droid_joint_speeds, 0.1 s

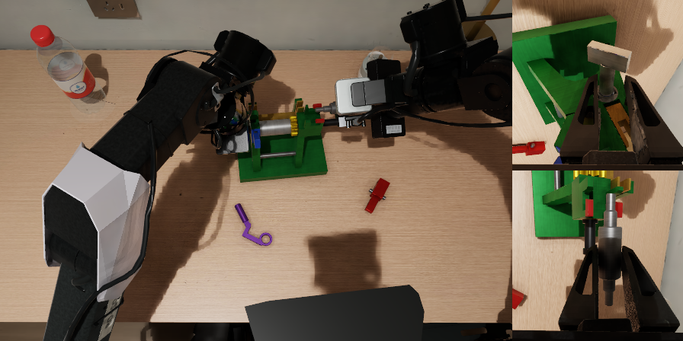R joints 24 107 -95 38 16 -69, 391 -119 169, 36 50 -79, 91 -1 41, 18. L joints -38 132 -129 57 11 -123, 420 51 105, 38 -15 -91, 92 -1 39, 22. Camera 100 56 683, 37 -4 -93, -12 -99 0

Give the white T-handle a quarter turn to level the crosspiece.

[0.00, 0.00, 0.00, 0.00, 0.00, 0.00, 1.00, 0.02, -0.47, 1.37, -1.18, 0.10, 0.22, 0.76]
